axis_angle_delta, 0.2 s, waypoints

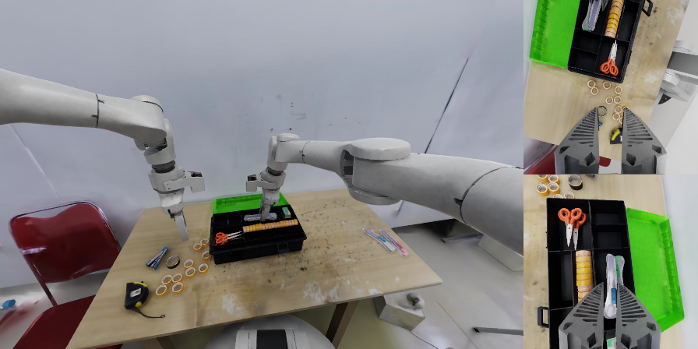R 507 23 106, 12 19 -98, 99 8 14, 27. L 348 288 187, 0 0 -100, -91 -41 0, 57. Base. Camera -120 26 672, 87 0 -50, -1 -100 -1

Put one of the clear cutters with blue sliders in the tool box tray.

right position: 0.0 0.2 -0.2; rotation: -0.01 -0.96 -0.27 0.1; gripper: 2.4
left position: 0.0 0.0 0.0; rotation: 0.93 0.06 0.36 0.8; gripper: 5.8
base: 0.0 0.0 0.0
